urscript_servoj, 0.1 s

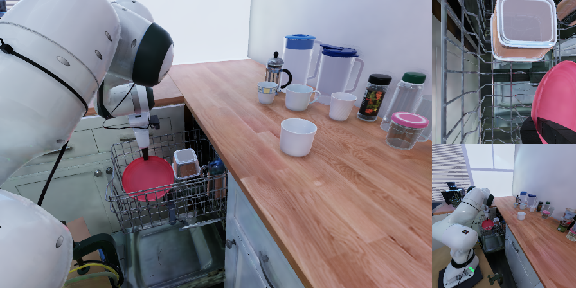R joints 33 54 26 -88 -34 130 139, 383 552 -157, -3 -8 -100, -32 -94 8, 7. Camera 114 -257 389, 52 67 -52, 79 -62 -1
servoj([0.5782, 0.9363, 0.4550, -1.5436, -0.5981, 2.2746, 2.4343])
rq_move(233)

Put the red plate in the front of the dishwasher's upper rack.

servoj([0.5948, 0.9942, 0.4371, -1.5060, -0.6124, 2.3179, 2.4404])
rq_move(255)
